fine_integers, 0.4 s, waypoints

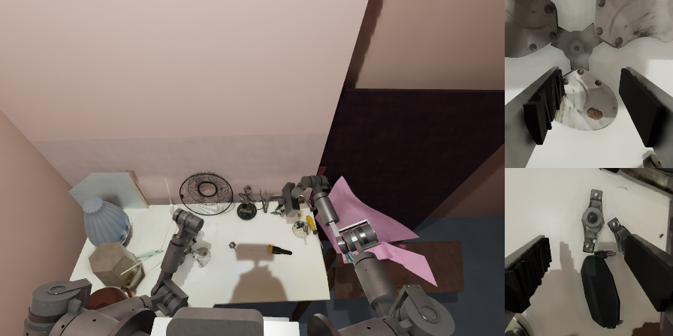R 667 -202 49, 4 31 -95, 99 10 7, 54. L 439 264 75, 0 0 -100, 91 -41 0, 40. Camera -86 -64 1299, 65 2 -76, 3 -100 -1
66651,-20151,4914,-19578,-21866,-3910,5443,43860,26370,7541,-26364,-17049,-65,4025

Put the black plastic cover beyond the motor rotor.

68693,-24172,5373,-18000,-22833,-4532,5416,43872,26372,7530,-26357,-17077,-54,4016
